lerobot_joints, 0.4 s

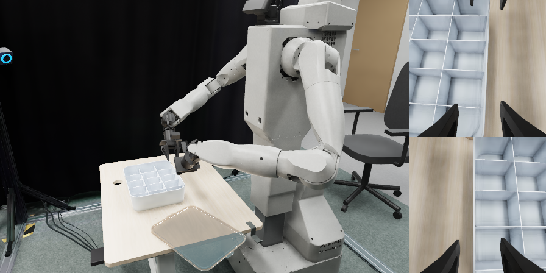R joints -24 -57 51 102 -11 -14 52, 478 -161 126, 7 65 -76, 99 2 11, 41. L joints 24 40 -52 -104 11 31 44, 477 -3 136, 9 -70 -71, -99 -9 -4, 41. Camera 778 1106 714, -32 -88 -34, -94 35 0
{"right_j1.pos": -23.5, "right_j2.pos": -56.6, "right_j3.pos": 50.5, "right_j4.pos": 102.3, "right_j5.pos": -11.4, "right_j6.pos": -14.0, "right_j7.pos": 51.6, "right_grip.pos": 46, "left_j1.pos": 24.1, "left_j2.pos": 40.3, "left_j3.pos": -52.2, "left_j4.pos": -103.7, "left_j5.pos": 10.7, "left_j6.pos": 31.2, "left_j7.pos": 44.5, "left_grip.pos": 46}

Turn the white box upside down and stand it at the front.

{"right_j1.pos": -23.5, "right_j2.pos": -56.6, "right_j3.pos": 50.5, "right_j4.pos": 102.3, "right_j5.pos": -11.4, "right_j6.pos": -14.0, "right_j7.pos": 51.6, "right_grip.pos": 45, "left_j1.pos": 26.6, "left_j2.pos": 38.1, "left_j3.pos": -55.4, "left_j4.pos": -102.8, "left_j5.pos": 7.1, "left_j6.pos": 32.6, "left_j7.pos": 44.9, "left_grip.pos": 46}
